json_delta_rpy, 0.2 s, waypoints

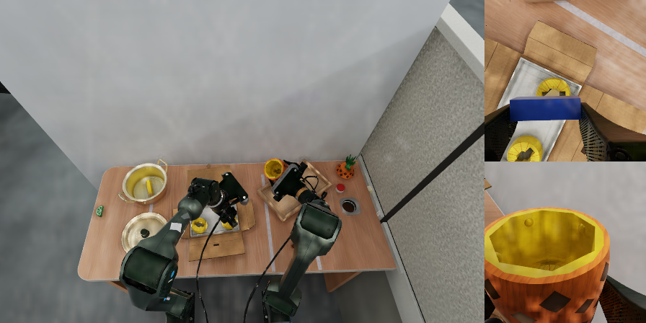R 435 -192 104, 83 45 -33, 56 -62 55, 82. L 274 3 127, 15 -23 -96, -84 -54 0, 56. Camera -122 -37 1001, 56 -2 -83, -3 -100 0

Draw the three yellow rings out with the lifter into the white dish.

{"right": {"position": {"x": -0.3, "y": 0.5, "z": -0.4}, "rotation": {"roll": -0.2, "pitch": -0.1, "yaw": 0.4}, "grip": 0.60}, "left": {"position": {"x": 0.1, "y": 3.1, "z": 0.1}, "rotation": {"roll": 0.6, "pitch": -0.1, "yaw": 0.1}, "grip": 0.40}}
